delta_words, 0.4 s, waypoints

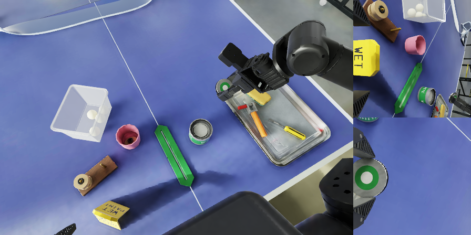R 187 628 430, -24 90 36, 56 -17 81, 72. L -223 619 -43, 26 55 79, 95 0 -31, 105. Camera 756, 0 90 43, 100 0 0

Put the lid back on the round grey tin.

R left 83 down 14 near 116 tipnear 17 ccw 11 tipright 13 close 15 L right 0 close 1
